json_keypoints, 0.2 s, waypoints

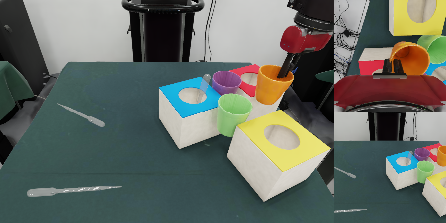R 639 265 193, 4 -11 -99, 39 -92 12, 4. Camera 1070 -35 458, -75 5 -66, 4 100 2
{"arm": {"points": [633.9, 278.5, 311.9, 634.3, 276.3, 191.3, 643.4, 254.5, 194.1]}}

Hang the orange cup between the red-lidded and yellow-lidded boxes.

{"arm": {"points": [635.2, 279.9, 305.9, 637.1, 276.5, 185.5, 644.8, 258.2, 187.8]}}
